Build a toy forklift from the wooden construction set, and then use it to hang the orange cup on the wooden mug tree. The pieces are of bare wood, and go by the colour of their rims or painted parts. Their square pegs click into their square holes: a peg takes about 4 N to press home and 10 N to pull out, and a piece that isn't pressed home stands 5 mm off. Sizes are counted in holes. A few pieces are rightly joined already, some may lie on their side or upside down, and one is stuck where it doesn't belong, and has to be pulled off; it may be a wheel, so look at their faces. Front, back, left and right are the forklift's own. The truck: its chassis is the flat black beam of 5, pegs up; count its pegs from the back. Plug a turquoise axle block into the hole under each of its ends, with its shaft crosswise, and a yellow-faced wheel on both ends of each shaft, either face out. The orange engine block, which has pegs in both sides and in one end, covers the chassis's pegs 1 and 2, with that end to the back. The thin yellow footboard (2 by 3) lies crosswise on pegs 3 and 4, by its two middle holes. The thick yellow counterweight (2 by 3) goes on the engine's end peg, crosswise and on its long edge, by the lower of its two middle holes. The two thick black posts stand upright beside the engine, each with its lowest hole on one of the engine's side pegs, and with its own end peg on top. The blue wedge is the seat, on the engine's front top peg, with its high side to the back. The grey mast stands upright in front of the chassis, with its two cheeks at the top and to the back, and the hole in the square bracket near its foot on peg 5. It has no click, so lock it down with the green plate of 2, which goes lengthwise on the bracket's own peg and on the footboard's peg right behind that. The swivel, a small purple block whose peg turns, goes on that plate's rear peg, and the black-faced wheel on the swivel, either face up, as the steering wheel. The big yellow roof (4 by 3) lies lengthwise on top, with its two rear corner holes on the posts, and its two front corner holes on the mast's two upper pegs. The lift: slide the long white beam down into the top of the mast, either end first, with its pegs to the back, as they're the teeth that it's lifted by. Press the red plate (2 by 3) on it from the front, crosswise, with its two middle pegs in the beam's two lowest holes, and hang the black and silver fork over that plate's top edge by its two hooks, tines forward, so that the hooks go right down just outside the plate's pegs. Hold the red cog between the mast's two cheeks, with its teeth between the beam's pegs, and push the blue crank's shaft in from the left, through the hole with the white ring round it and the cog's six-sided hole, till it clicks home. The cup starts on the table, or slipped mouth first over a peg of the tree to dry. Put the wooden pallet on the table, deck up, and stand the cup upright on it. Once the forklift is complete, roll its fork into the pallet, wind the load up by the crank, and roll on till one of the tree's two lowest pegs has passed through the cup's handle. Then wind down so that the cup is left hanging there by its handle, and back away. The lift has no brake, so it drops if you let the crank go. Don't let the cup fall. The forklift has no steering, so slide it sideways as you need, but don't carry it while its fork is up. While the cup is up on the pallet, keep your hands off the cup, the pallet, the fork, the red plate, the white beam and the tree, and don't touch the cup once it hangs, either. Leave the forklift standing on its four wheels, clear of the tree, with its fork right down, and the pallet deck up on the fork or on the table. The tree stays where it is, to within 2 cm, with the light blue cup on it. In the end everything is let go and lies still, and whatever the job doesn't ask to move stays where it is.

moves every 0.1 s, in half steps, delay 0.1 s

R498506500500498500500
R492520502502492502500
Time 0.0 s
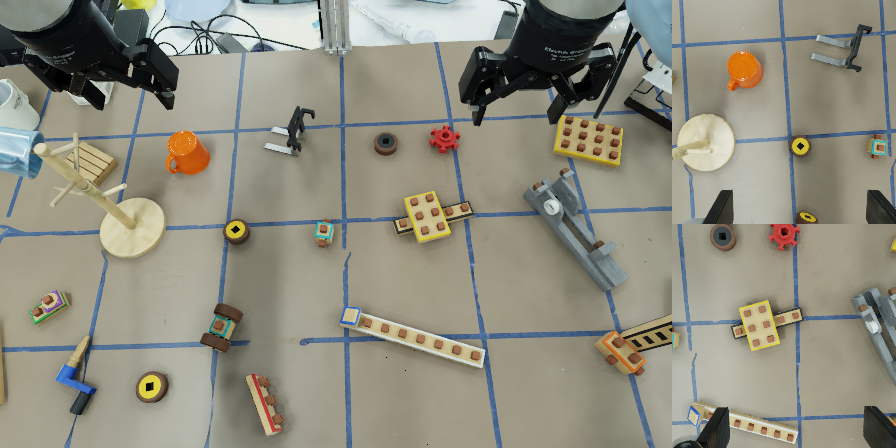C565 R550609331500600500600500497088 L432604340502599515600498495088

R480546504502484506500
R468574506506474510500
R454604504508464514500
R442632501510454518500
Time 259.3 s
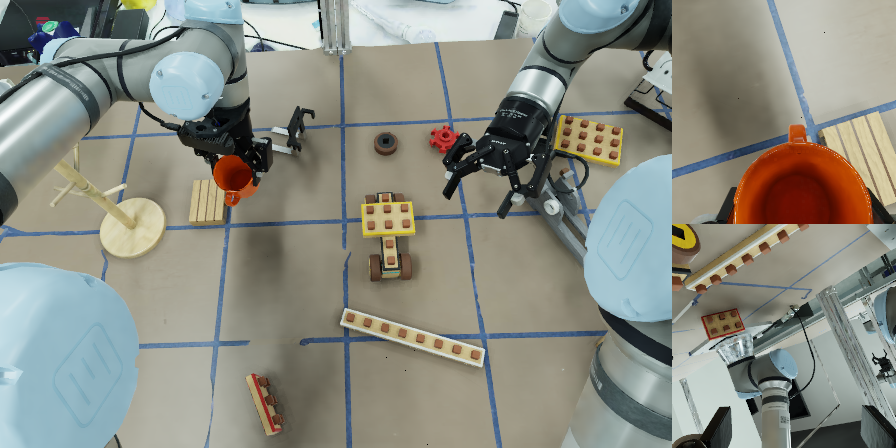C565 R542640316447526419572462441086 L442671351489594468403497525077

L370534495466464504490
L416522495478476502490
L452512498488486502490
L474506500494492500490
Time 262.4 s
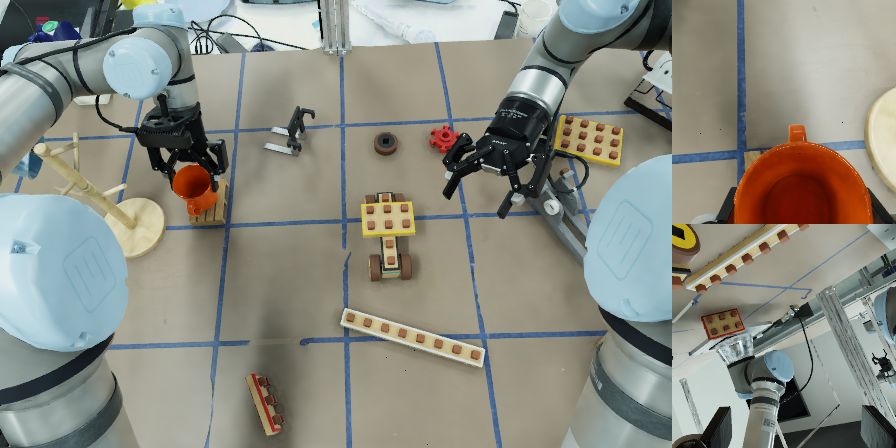C565 R542640316447526419572462441086 L422680351495587451400498507077

L500510498
L500508498
L500506498
L502504498
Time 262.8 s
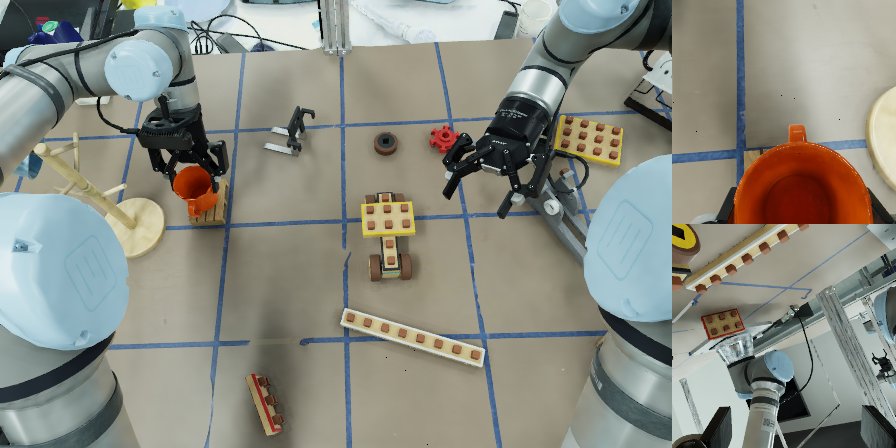C565 R542640316447526419572462441086 L422681351495587451400498507077

L500500500
hold
L500498500
L500496500
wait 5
L500500500500500500514
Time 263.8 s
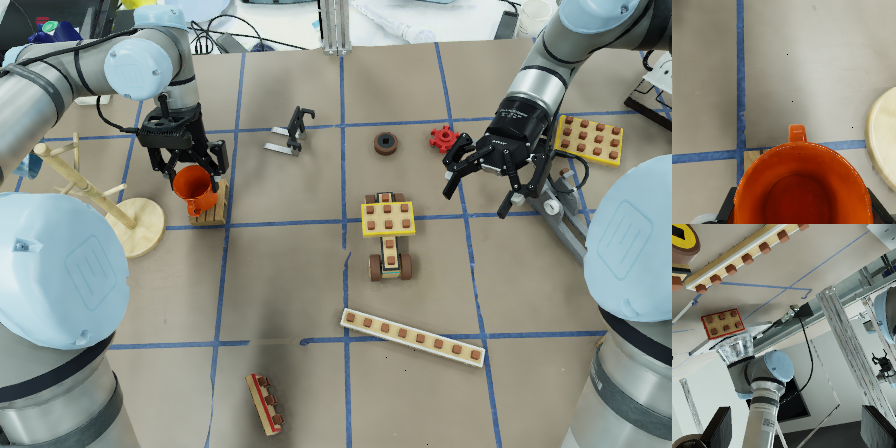C565 R542640316447526419572462441086 L422680351495587451400498507077

L502500500500500500510
L502500500500500500510
L502500500500500500510
L502500500500500500510
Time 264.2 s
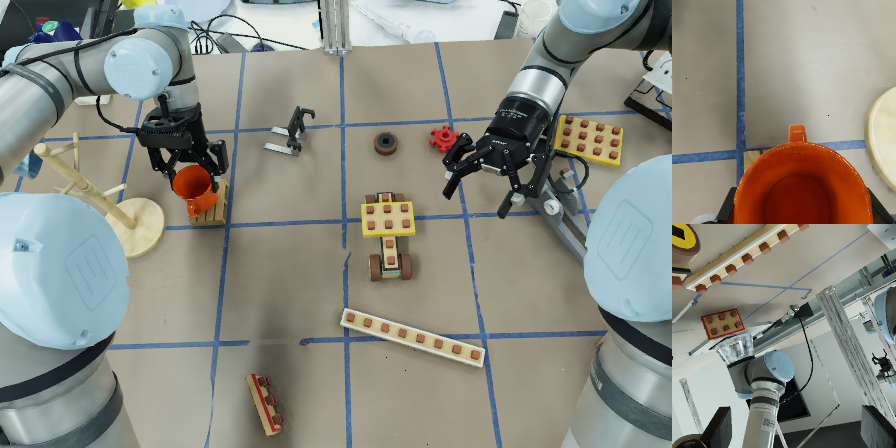C565 R542640316447526419572462441086 L422680351494587451400498507082

hold
hold
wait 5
L502460522
L504422544
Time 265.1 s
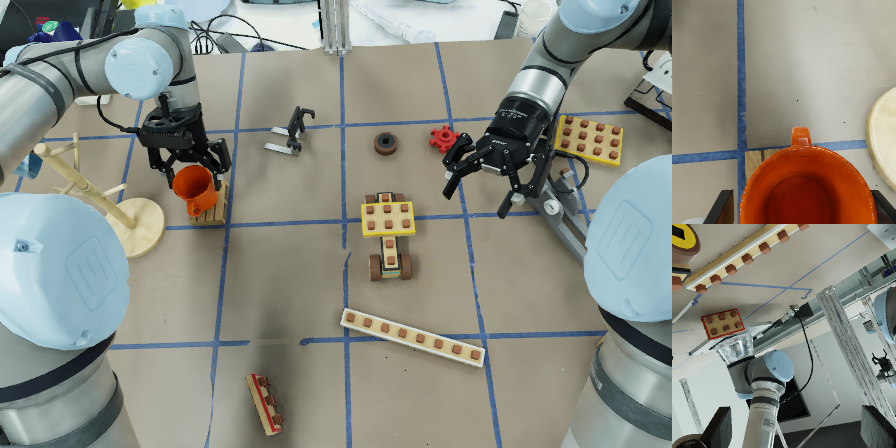C565 R542640316447526419572462441086 L422680351494587451400498507087

L504424542
L502440532
L502464518
L500482508
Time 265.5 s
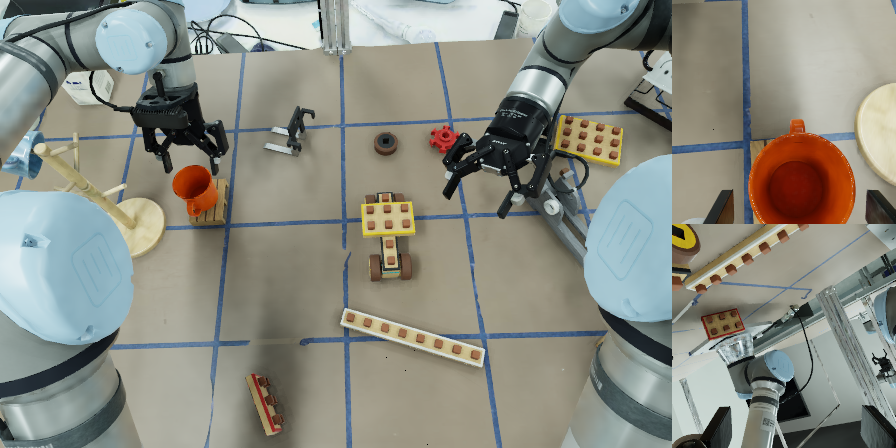C565 R542640316447526419572462441086 L423672356495587451400498507087

L500492504
hold
hold
hold
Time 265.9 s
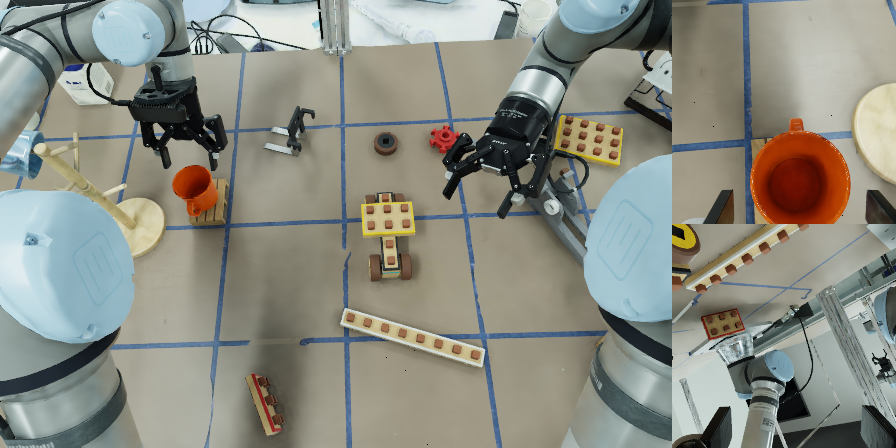C565 R542640316447526419572462441086 L423670357495587451400498507087

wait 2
R504504498504498502500
R516516496512492506500
R534534494524484510500
R556556491540474516500
R580578491556462521500
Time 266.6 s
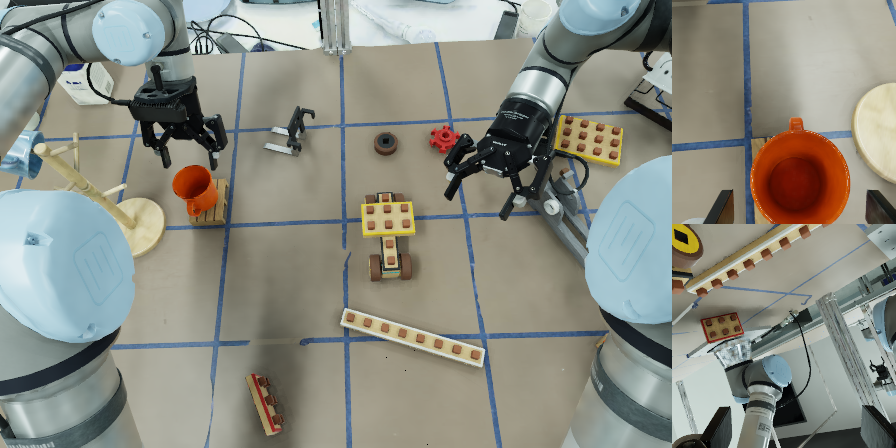C565 R544641316449528419574466442086 L423670357495587451400498507087

R602598493568450525500
R624612499578438529500
R642618507582426527500
R658620518584416525500
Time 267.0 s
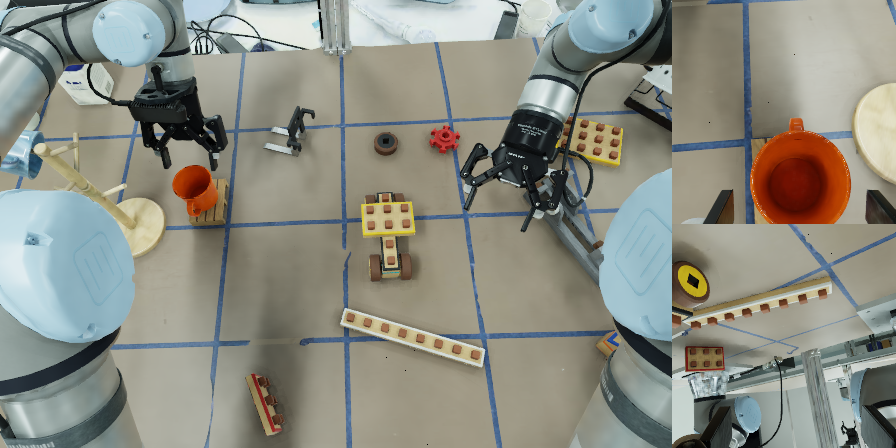C565 R555652315461546420587489451086 L423670357495587451400498507087

R670614528582410521500
R676604538578404515500
R678588544572404509500
R675568548564406501500
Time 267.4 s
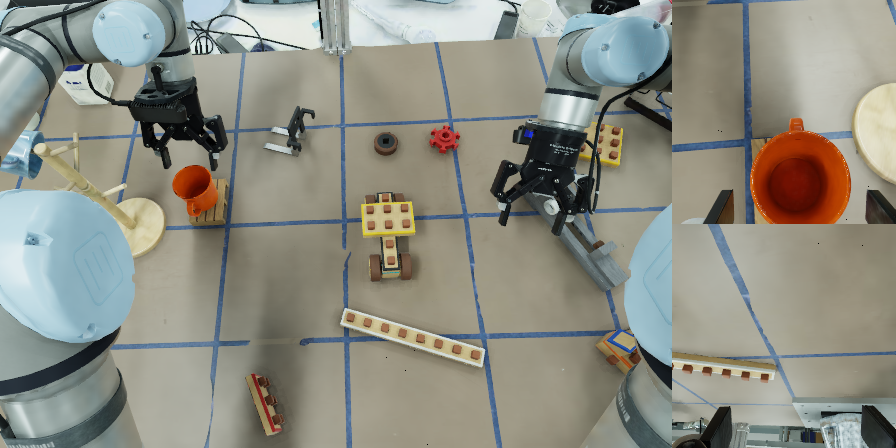C565 R574667317483570430598510486086 L423670356495587451400498507087

R666550546554410495500
R650532544544418492500
R632518539536430488500
R608508531526442488500
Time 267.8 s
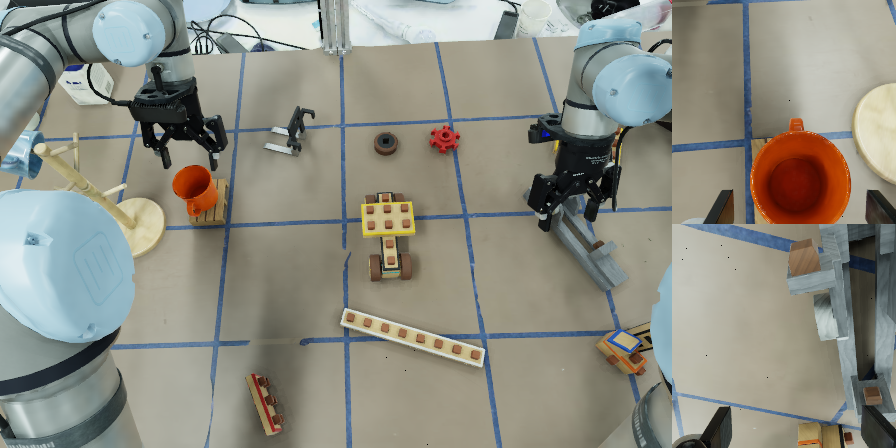C565 R594674323507585448596508526086 L423670356495587451400498507087

R580502521518458490500
R550498511512474492500
R530498506506486496500
R514498502502492498500
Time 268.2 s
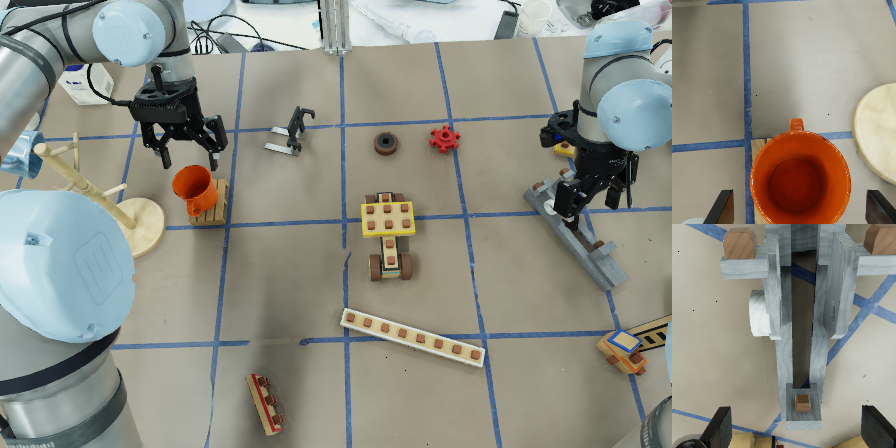C565 R605674326520589458590501544086 L423670356494587451400498507087

R508500500
hold
hold
hold
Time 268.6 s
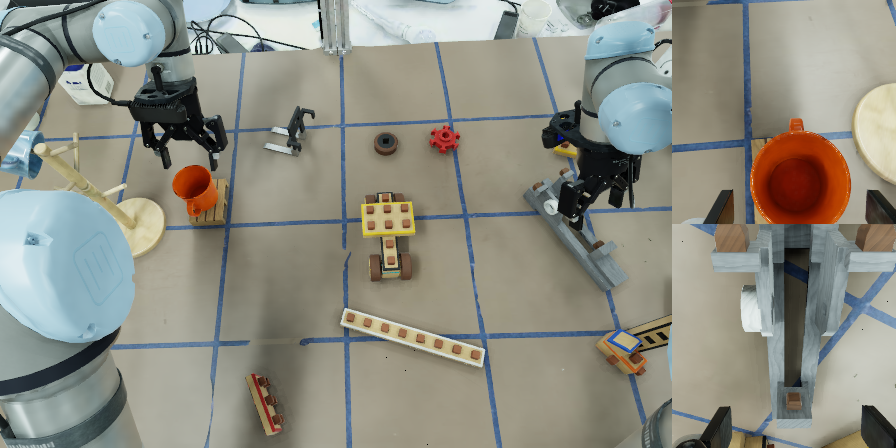C565 R606674326521589460588500547086 L423670356494587451400498507087

hold
R500522500
R500560502
R498580500
R498572500
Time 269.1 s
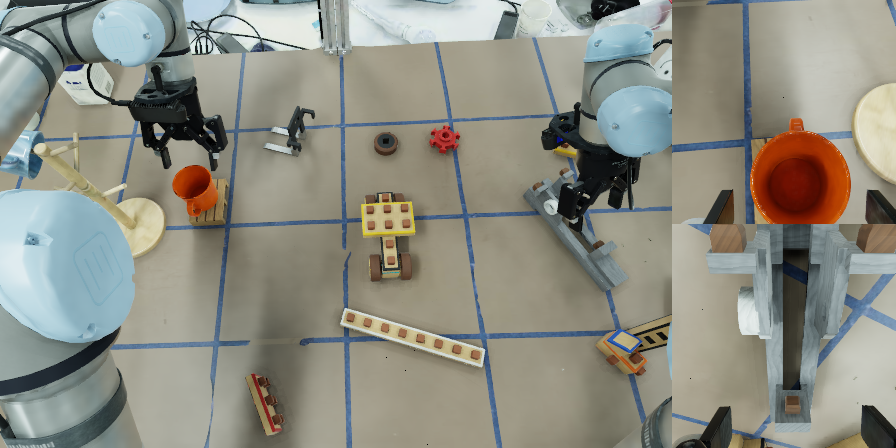C565 R607676326521589460588500547086 L423670356494587451400498507087

R498552500
R498530500
R498516500
R498510500
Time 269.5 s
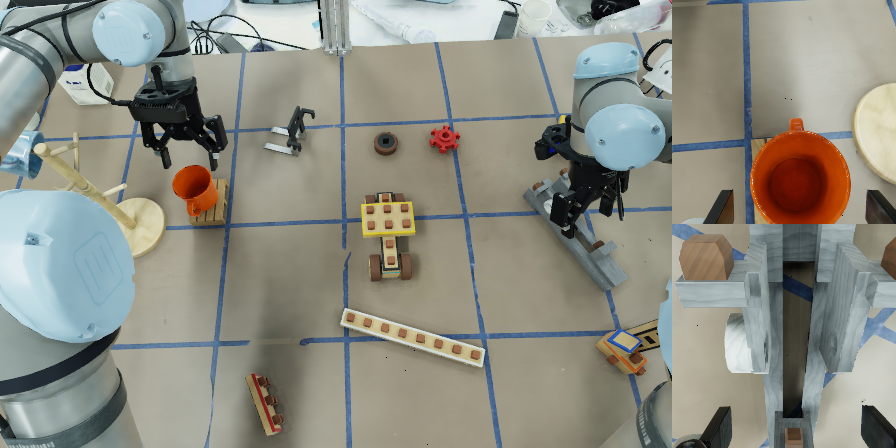C565 R607683326521589460588500547086 L423670356494587451400498507087

R498506498
hold
hold
hold
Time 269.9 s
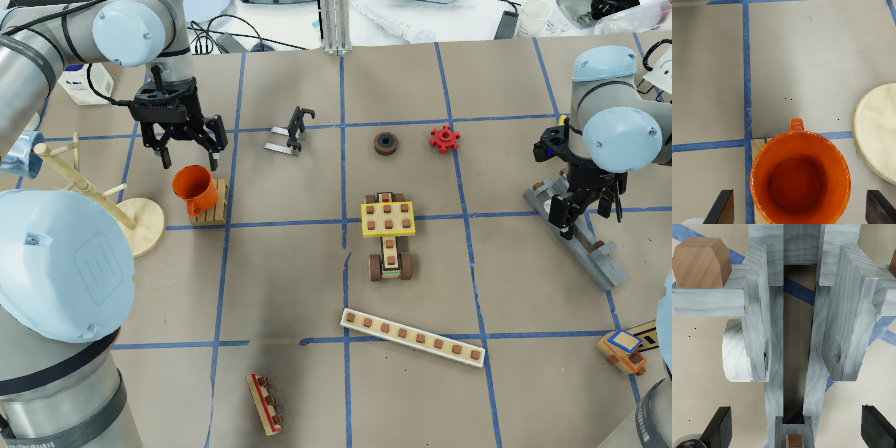C565 R607685326521589459588500547086 L423670356494587451400498507087

hold
hold
R504504498502500500479
R506510494502500500479
R508516492502500500479
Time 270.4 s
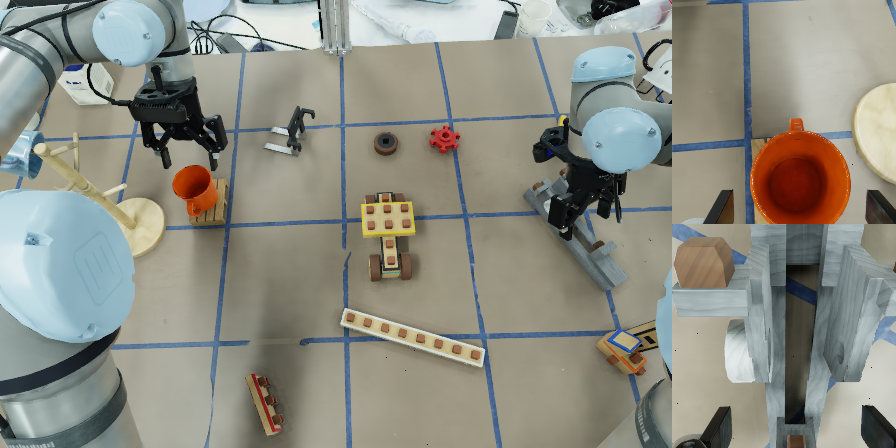C565 R606685326521589459588500547086 L423670357494587451400498507087

R510520490
R510520490500500500487
R508520490
R508520490
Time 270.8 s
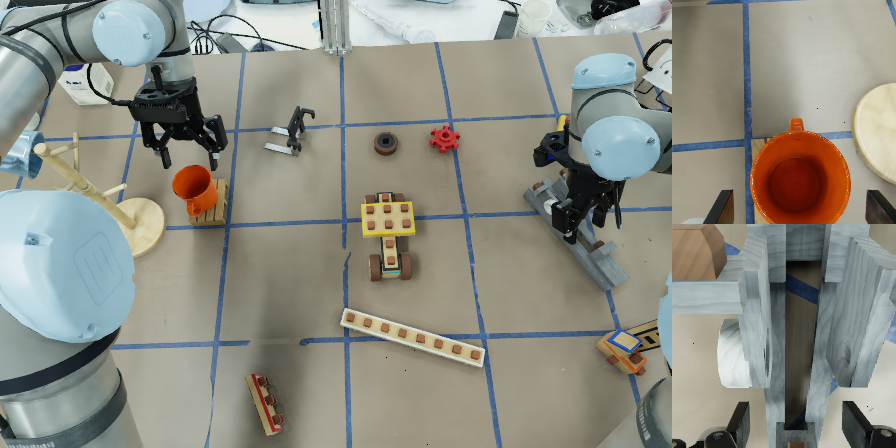C565 R607687325521589460588500547065 L423670357494587451400498507087

R508520490
R508520492
R508518492
R506516494
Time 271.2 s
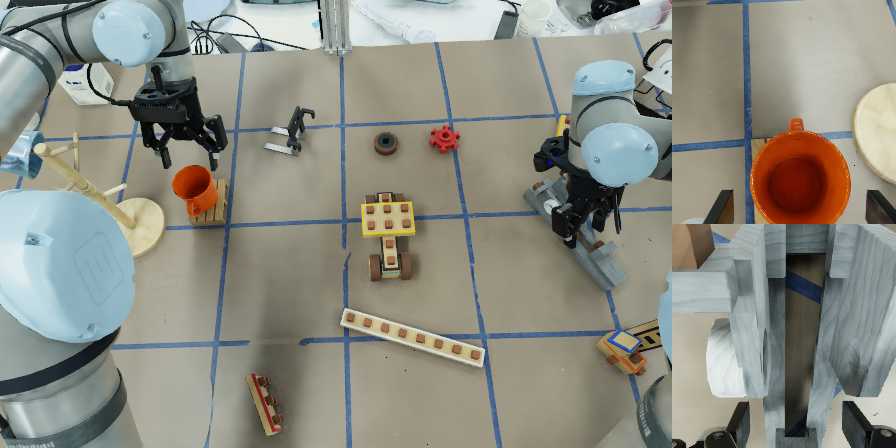C565 R608689324521589460588500547065 L423670357494587451400498507087

R506514494
R506514496
R506512496
R504510496
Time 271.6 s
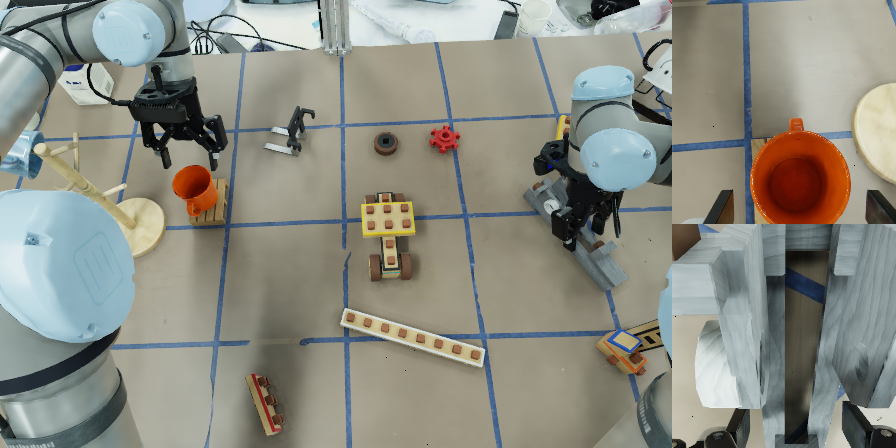C565 R608691323521589460588500547065 L423670357494587451400498507087

R504510496
R504510496
R504510496
R504508496
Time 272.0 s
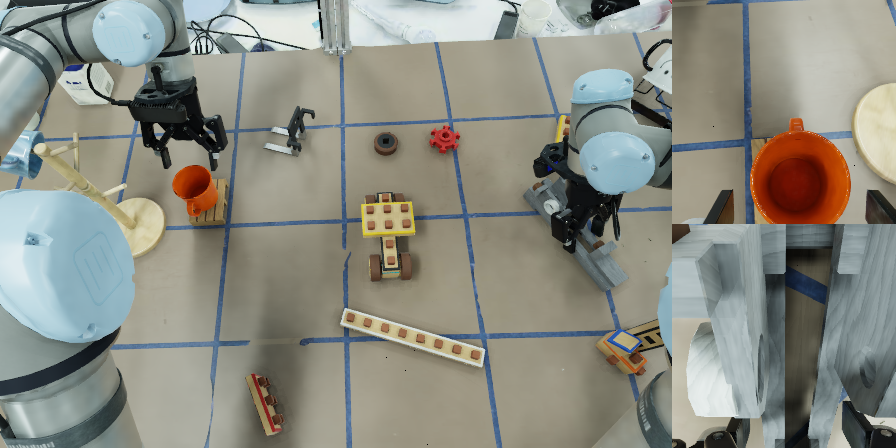C565 R608692323521589460588500547065 L423670357494587451400498507087

R504508496
R504508496
R504508496
R506508498
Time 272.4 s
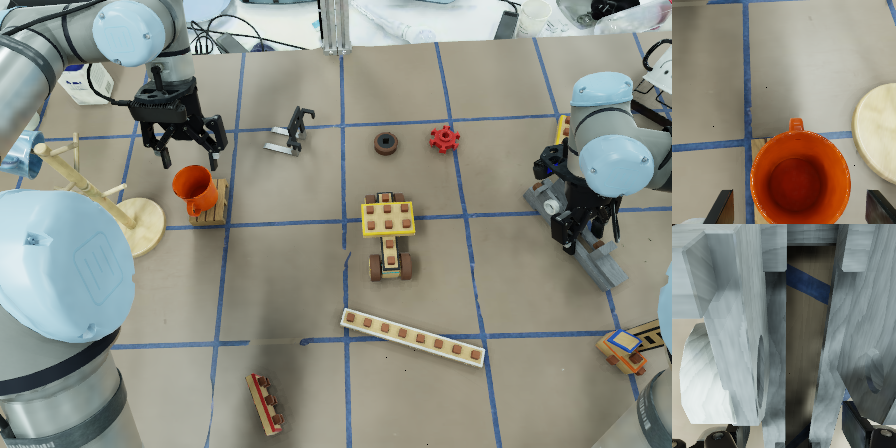C565 R608693322521589460588500547065 L423670357494587451400498507087

R506508498
R504508498
R504506498
R504504498
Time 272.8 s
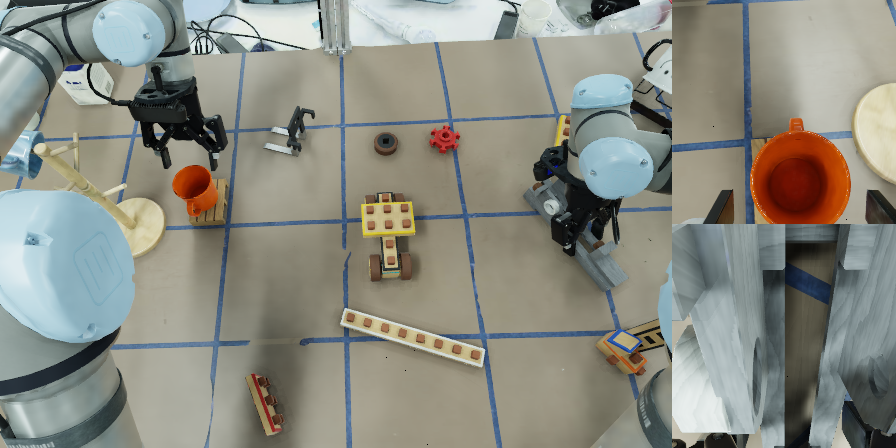C565 R609694322521589460588500547065 L423670357494587451400498507087

R504504498
R502502500
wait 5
R500500500502500500460
R500500500502500500460
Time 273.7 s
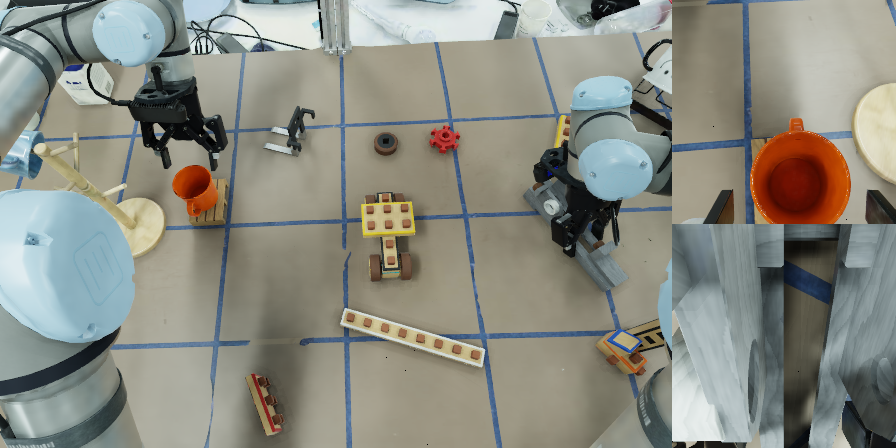C565 R609694322521589460588500547065 L423670357494587451400498507087

R500500500502500500460
hold
R500498500500500500460
R500498500500500500460
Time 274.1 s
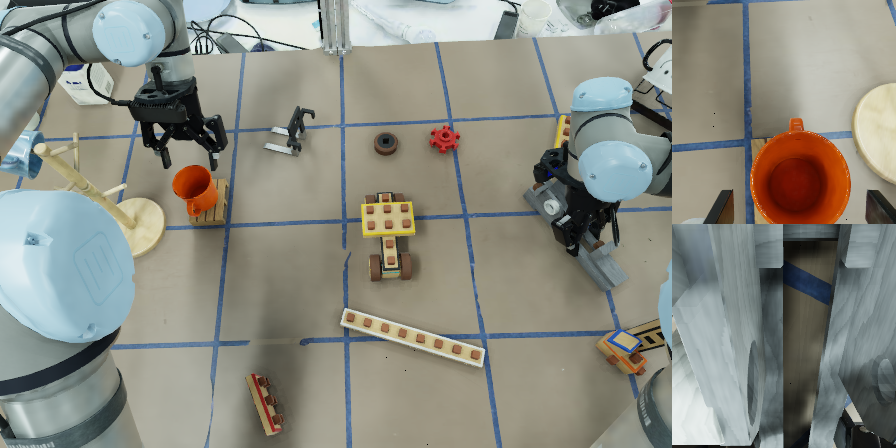C565 R609695322521589460588500547048 L423670357494587451400498507087

R500498500500500500460
R500498500500500500460
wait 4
R500464500
R498428500
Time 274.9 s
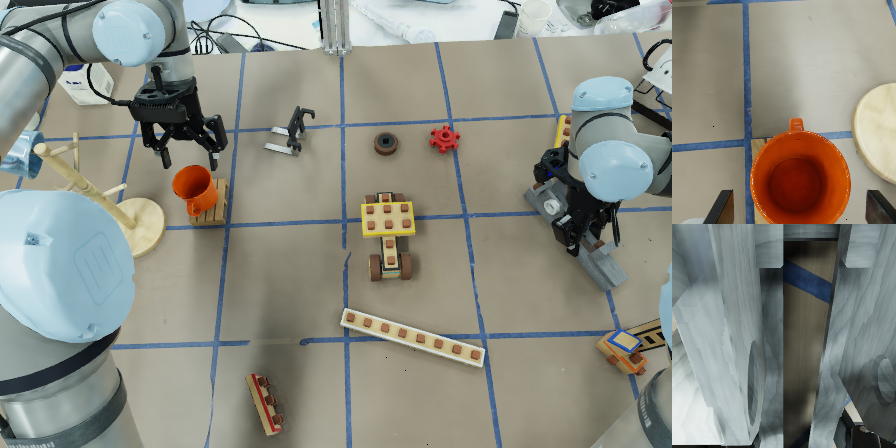C565 R609694321521589460588500547048 L423670357494587451400498507087

R498430502
R498444502
R498466500
R498482500
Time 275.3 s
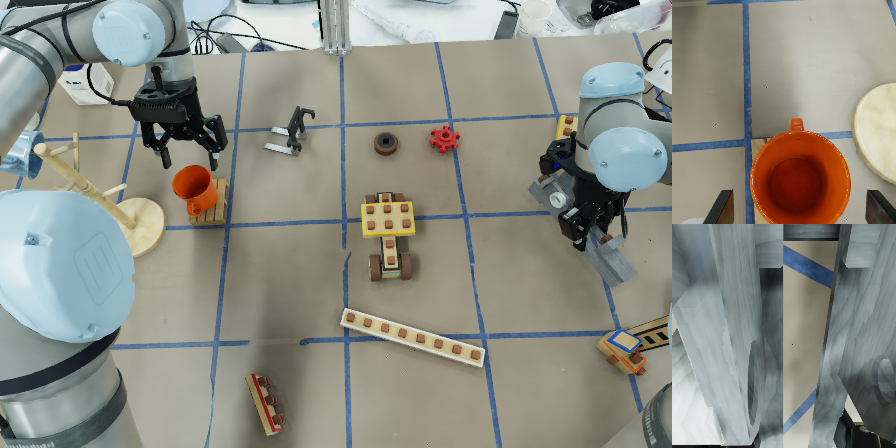C565 R609687322521589460588500547048 L423670357494587451400498507087

R498492500
hold
hold
hold
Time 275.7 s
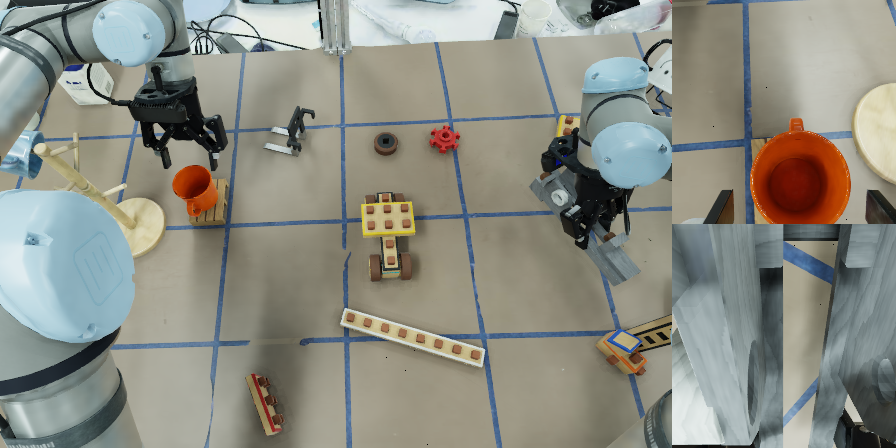C565 R609685322521589460588500547048 L423670357494587451400498507087

hold
hold
hold
hold
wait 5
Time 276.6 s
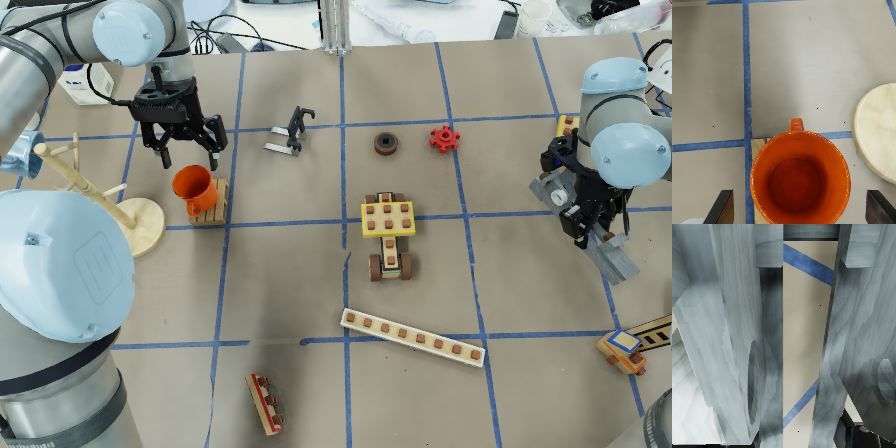C565 R609685322521589460588500547048 L423670357494587451400498507087

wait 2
L502500500502498500500
L508500502508494500500
L516500504516486500500
L526500506526478498500
L536498506534468496500
L544494506542460494500
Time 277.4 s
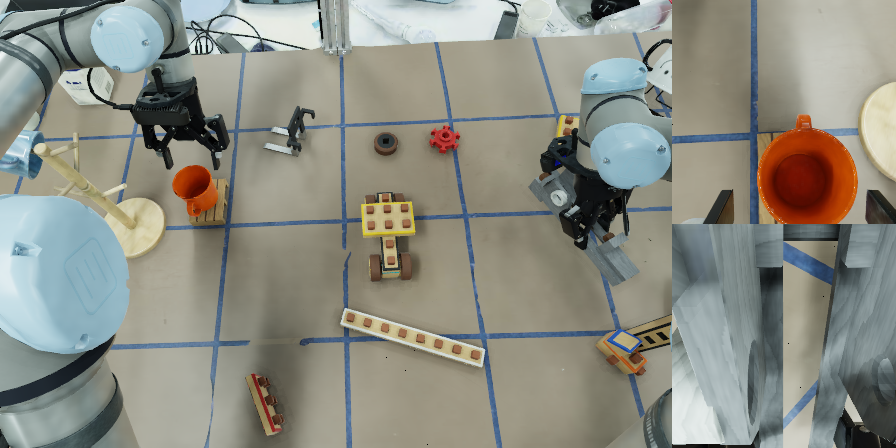C565 R609685322521589460588500547048 L425670357497590456400498502087

L550488503548454492500
L556480501554448487500
L562472495556446483500
L566462487558444479500
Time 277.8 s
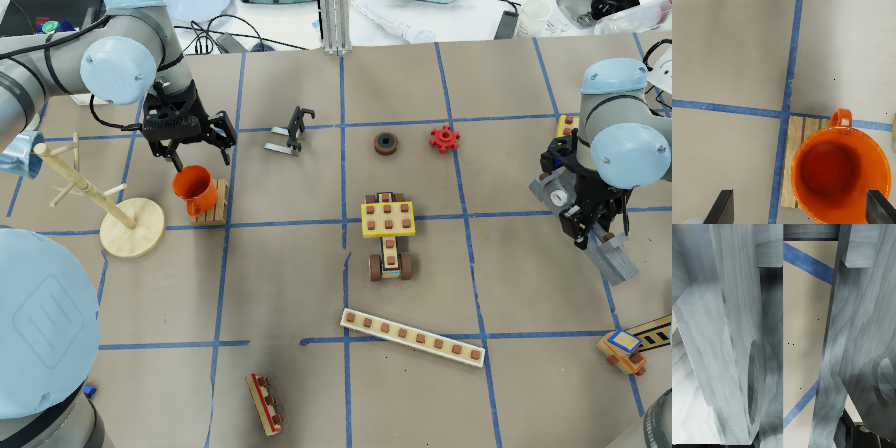C565 R609685322521589460588500547048 L431669357506596474401502484087

L568456479558444475500
L568448469558446471500
L568444461554450469500
L564442453550456469500
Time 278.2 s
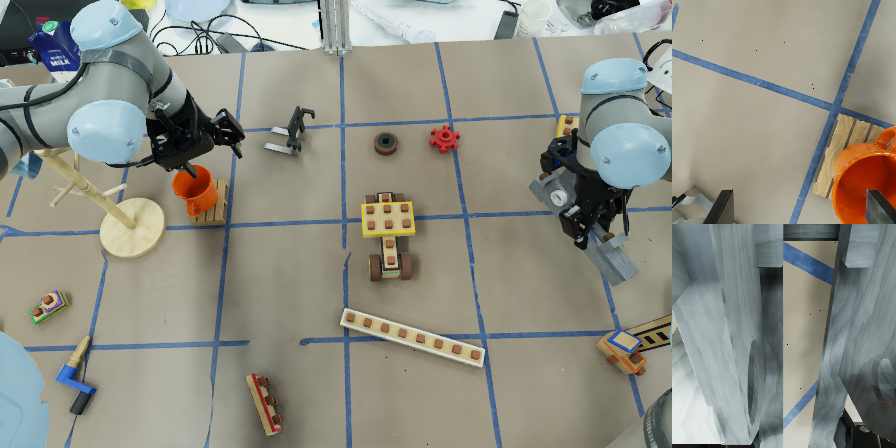C565 R609685322521589460588500547048 L439664355518598501408518464087

L557444449544462470500
L550450451538470472500
L540458456530476476500
L530468466522484482500
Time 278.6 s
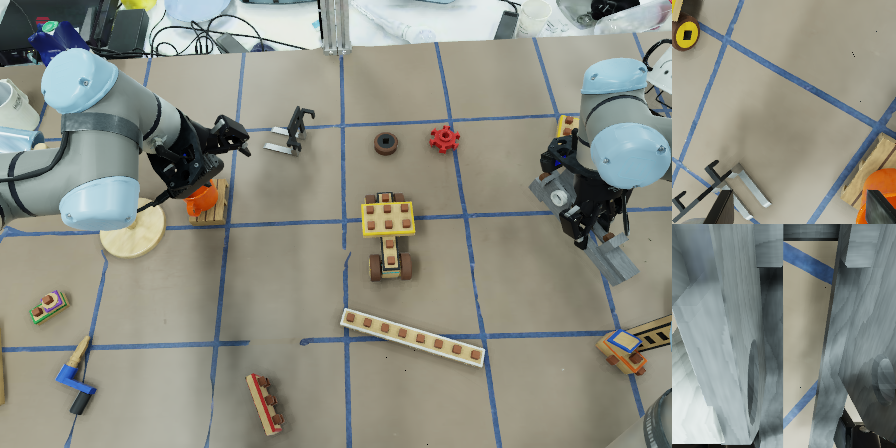C565 R609685322521589460588500547048 L446658350528593524419536455087

L518480476514490488500
L510488486508494494500
L504494494504496496500
hold
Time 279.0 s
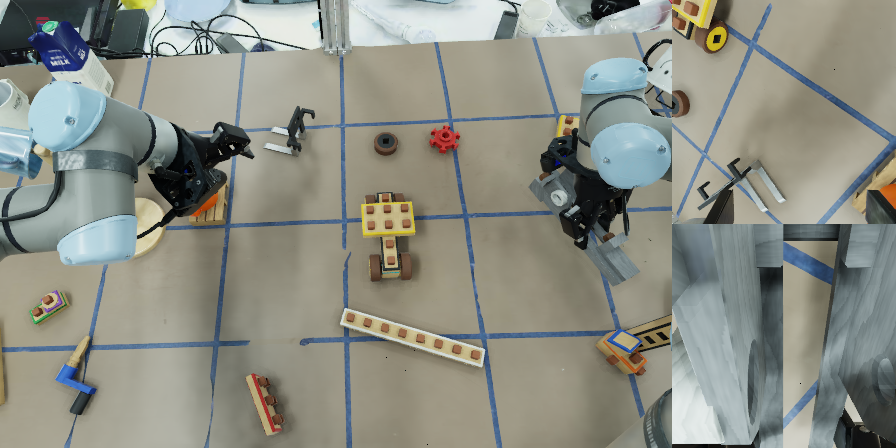C565 R609685322521589460588500547048 L449654347532589532423545454087

hold
hold
hold
hold
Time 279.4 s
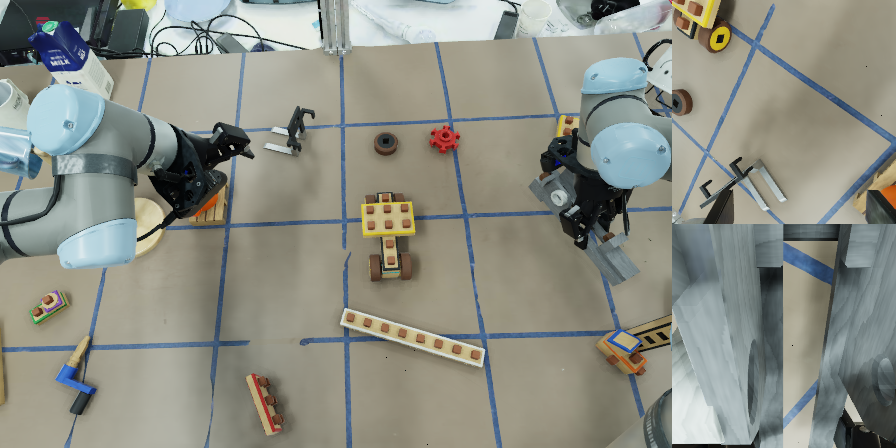C565 R609685322521589460588500547048 L449654346533589533424545453087

L504504504
L518512512504500494500
L540524522508502484500
L566540531512502474500
L592550535516504464500
L610558533518506456500
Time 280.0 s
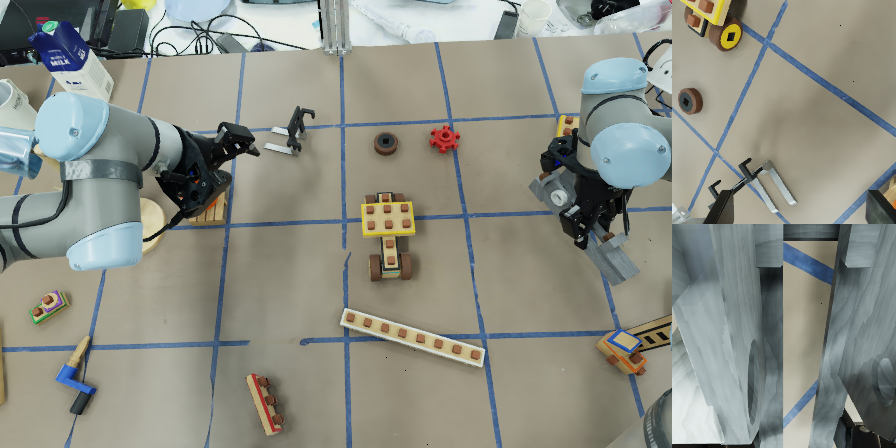C565 R609685322521589460588500547048 L453656349538586536427551455087

L624560525520508452500
L630558511519512448500
L630552495519514448500
L622544479517516450500
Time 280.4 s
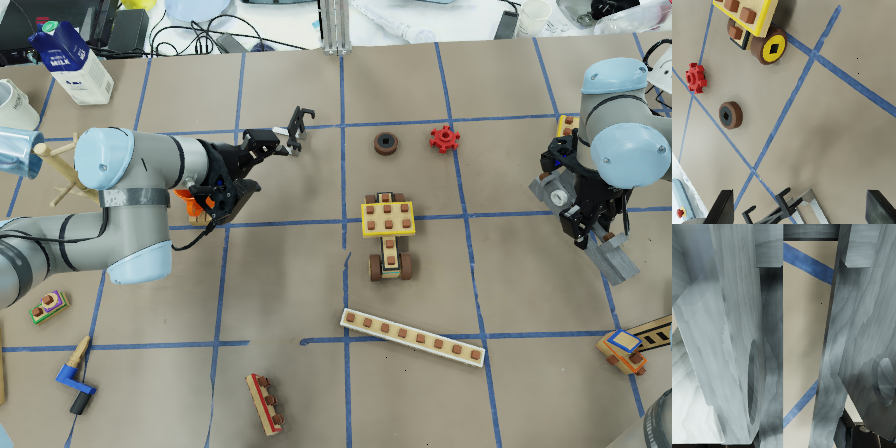C565 R609685322521589460588500547048 L467663353554573541438568461087

L610536467516516454500
L590530461512514462500
L568522465508512472500
L544514474504508482500
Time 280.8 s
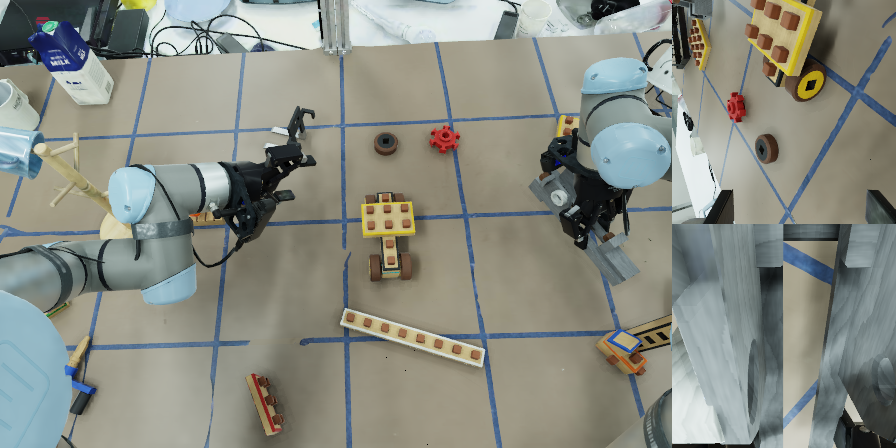C565 R609685322521589460588500547048 L480667350570558542450581470087

L526510484502506490500
L516506490502504494500
L508506494
L506504496
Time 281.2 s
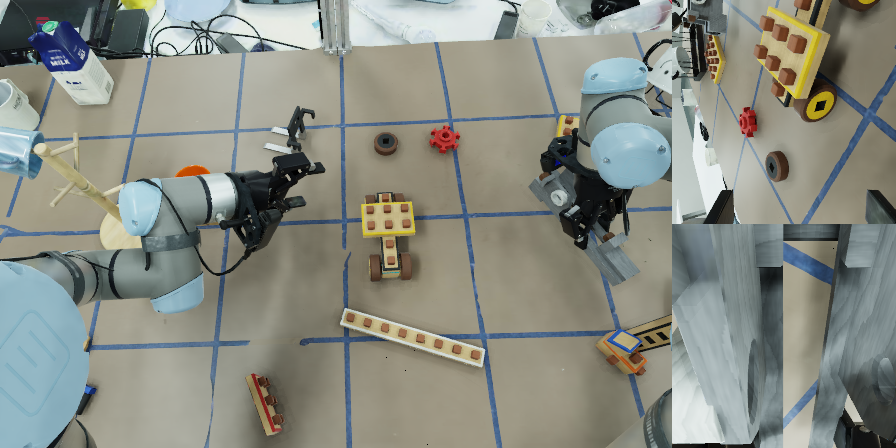C565 R609685322521589460588500547048 L484668348574553541454585473087

L504504498
L502504498
hold
hold
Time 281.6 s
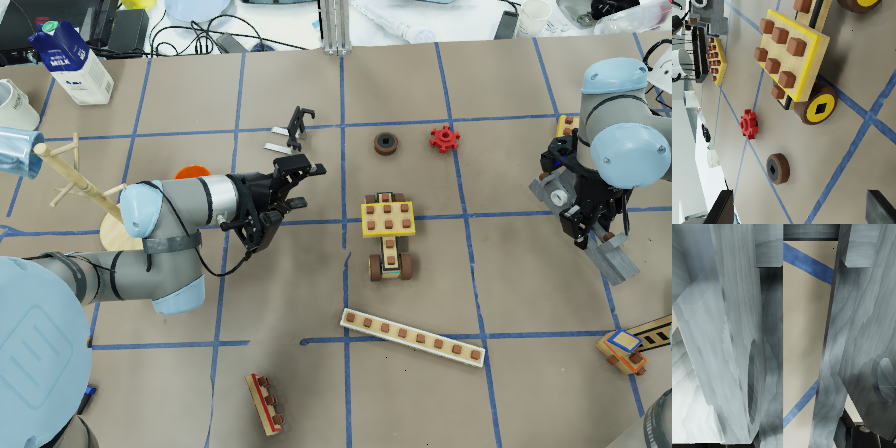C565 R609685322521589460588500547048 L484669347575553541455585473087

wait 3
R494498510502500500490
R474496532512496498490
R445488569528492496490
R405478607546488494490
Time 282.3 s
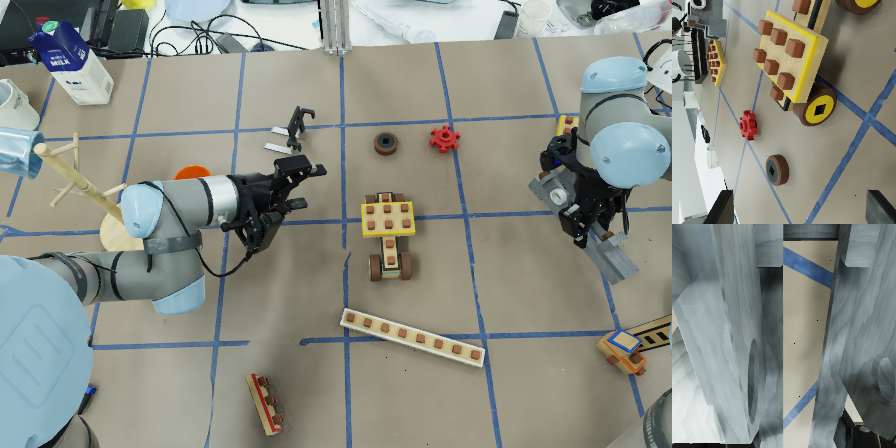C565 R608685323522590462588499547048 L484669347575553540455585473087

R363460641564484493490
R322440662578480497490
R349446628564484499490
R325430628568480503490
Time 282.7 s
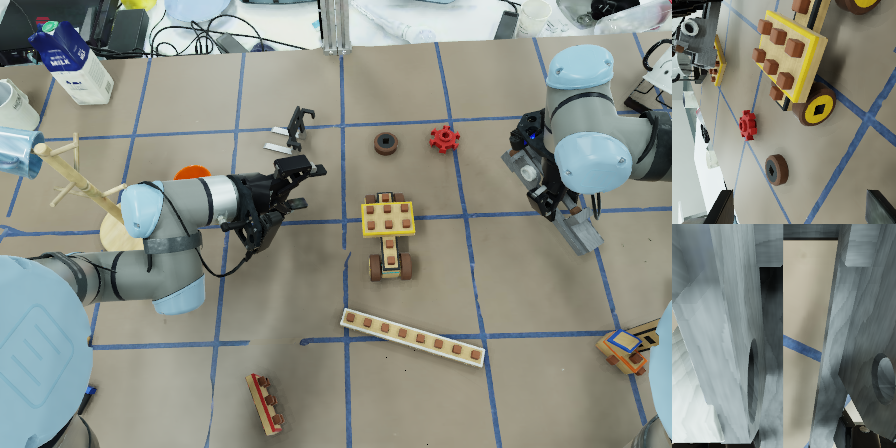C565 R594681338526595485585485551048 L484669347575553540455585473087

R305412622570480507490
R283396616576478511490
R325412588560482509490
R327410572556482513490
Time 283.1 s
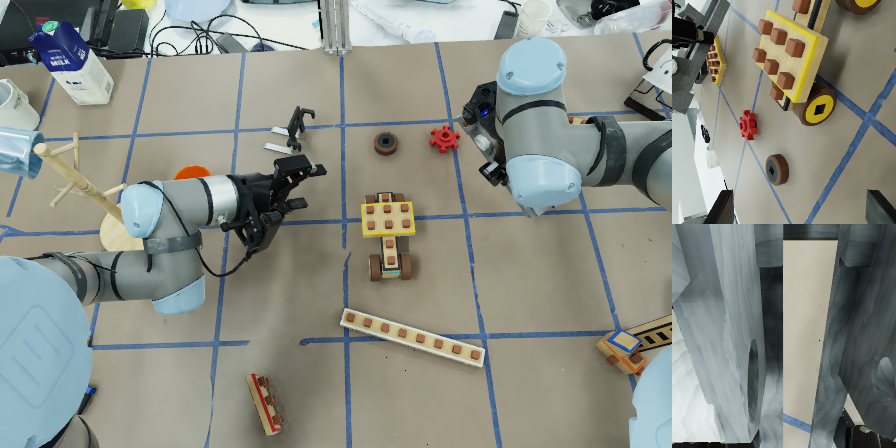C565 R572672354524596515581472551048 L484669347575553540455585473087

R347416554548484514490
R374428539538486512490
R410448525528490508490
R444468513516494506490
